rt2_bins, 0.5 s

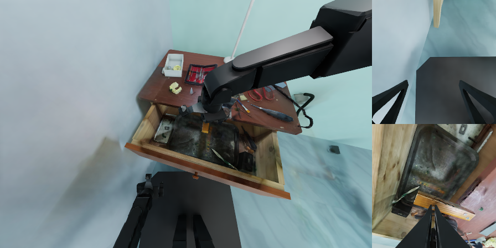R 434 -60 32, 1 0 -100, 98 19 1, 5. L 221 224 -363, 50 0 -86, -1 -100 -1, 99. Base. Camera 219 24 382, 50 0 -87, -1 -100 0

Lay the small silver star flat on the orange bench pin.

0 126 127 121 130 131 127 253 128 128 128 128 128 128 3 128 128 128
